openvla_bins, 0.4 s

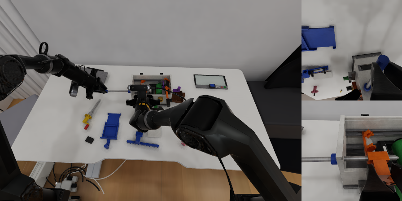R -32 -25 699, 1 -44 90, 100 -1 -1, 29. L -225 -49 707, 48 36 80, 0 -91 41, 14. Camera 684, 0 -54 -84

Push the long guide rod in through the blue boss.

129 141 100 113 102 127 106 128 128 128 128 128 128 0
